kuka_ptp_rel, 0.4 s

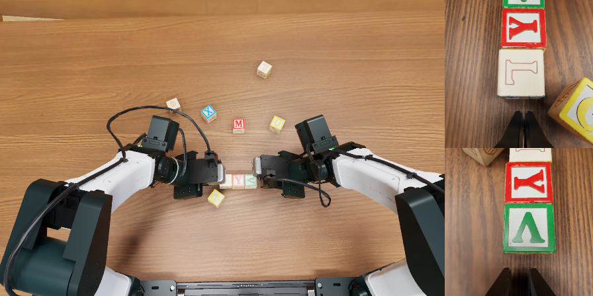R joints 19 100 43 -20 -37 -67, 250 -58 16, -2 63 -77, 100 0 -3, 11. L joints -14 100 44 -23 38 71, 253 75 18, -1 -64 -77, -100 -1 2, 1. Camera 68 36 788, 33 1 -94, -2 -100 -2

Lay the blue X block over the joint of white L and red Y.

R: PTP_REL {A1 0.17, A2 -0.28, A3 -0.31, A4 0.28, A5 0.10, A6 0.26}
R: GRIP(10.4)
L: PTP_REL {A1 0.02, A2 -0.05, A3 0.08, A4 -0.12, A5 -0.01, A6 0.04}
L: GRIP(2.2)
